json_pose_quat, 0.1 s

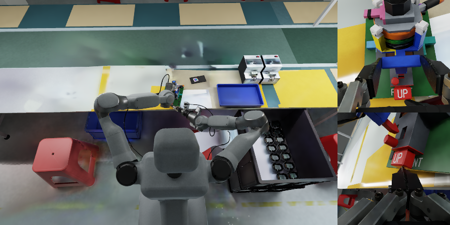R 554 -8 41, 63 69 -35, 16 -56 -81, 0. L 611 -10 107, 58 -12 -80, -22 -97 -1, 50. Camera -160 26 1257, 47 -1 -88, -2 -100 0
{"right": {"position": [0.554, -0.008, 0.041], "rotation": [0.461, -0.816, 0.091, -0.337], "gripper": 0.000}, "left": {"position": [0.611, -0.010, 0.107], "rotation": [0.029, 0.943, -0.108, 0.313], "gripper": 0.050}}

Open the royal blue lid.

{"right": {"position": [0.531, -0.011, 0.046], "rotation": [0.467, -0.813, 0.095, -0.335]}, "left": {"position": [0.628, -0.015, 0.138], "rotation": [0.030, 0.942, -0.108, 0.316], "gripper": 0.039}}
